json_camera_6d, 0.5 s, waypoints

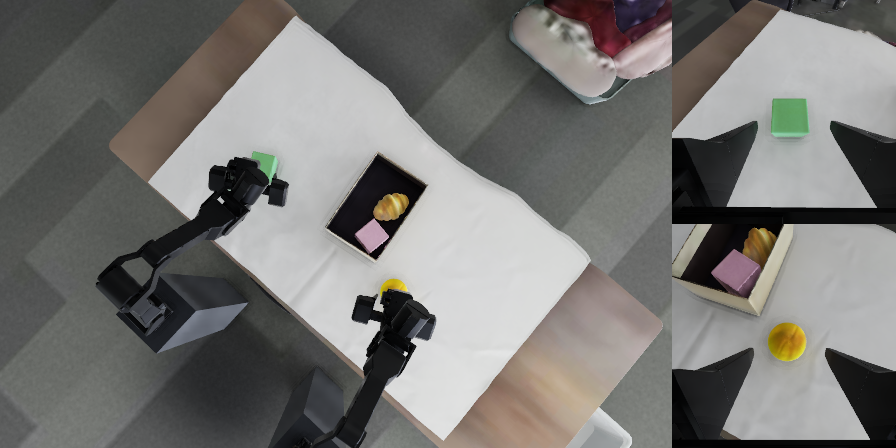R 140 189 1348, 13 -37 92, 97 26 -3, 84. L -195 -125 1384, 16 -53 83, 97 23 -4, 85. Camera 1464, 0 -11 -99
{"right": {"position": [0.140, 0.189, 1.348], "rotation": [0.225, -0.892, -0.393, 0.966, 0.257, -0.030], "gripper": 0.084}, "left": {"position": [-0.195, -0.125, 1.384], "rotation": [0.173, -0.817, -0.550, 0.973, 0.229, -0.036], "gripper": 0.085}}

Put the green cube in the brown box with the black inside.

{"right": {"position": [0.141, 0.189, 1.347], "rotation": [0.226, -0.891, -0.393, 0.966, 0.259, -0.031], "gripper": 0.085}, "left": {"position": [-0.191, -0.149, 1.445], "rotation": [0.176, -0.838, -0.516, 0.974, 0.226, -0.034], "gripper": 0.085}}
